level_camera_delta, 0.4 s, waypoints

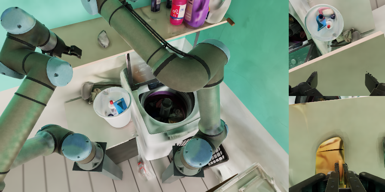R -121 519 798, 3 96 27, -92 13 -37, 9. L -353 539 561, 2 88 47, -100 0 6, 88. Camera 603, 0 85 53, 100 1 0

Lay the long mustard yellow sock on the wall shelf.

R474532537500500500491
